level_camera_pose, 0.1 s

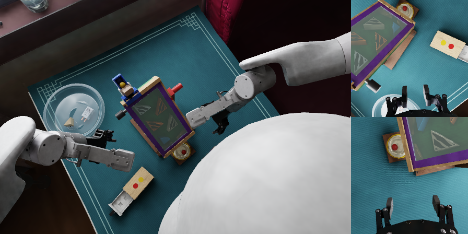R 114 773 196, -30 94 -14, -50 -3 86, 70. L -188 688 99, 29 95 13, -21 19 -96, 29. Camera 916, 0 97 26, 100 0 0
R528693299470594486450497586070 L453672275529595513479519404029

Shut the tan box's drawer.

R528693299470594486450497587071 L452675270535593514486520403029
